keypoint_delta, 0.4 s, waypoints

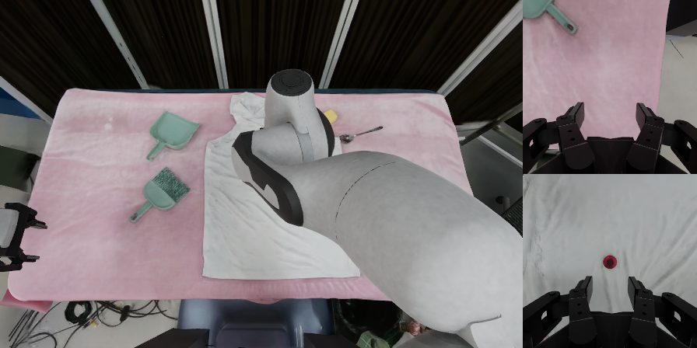R 46 712 315, -1 100 0, 1 0 -100, 42. L -515 646 86, 0 100 0, 1 0 -100, 60. Camera 851, 0 93 36, 100 0 0

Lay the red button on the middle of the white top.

R502502498501500503500499494 L500500500
